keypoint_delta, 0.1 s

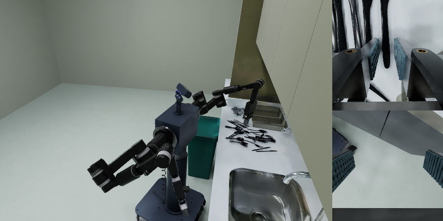R 88 942 727, 24 96 -12, 16 -16 -97, 84. L 680 982 1604, -5 100 6, 81 1 58, 20. Base. Head 47 35. Camera 1005, 0 47 88, 100 0 0

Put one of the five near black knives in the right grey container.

R500500500500500500500500500 L501506499504501503497501498 E499500
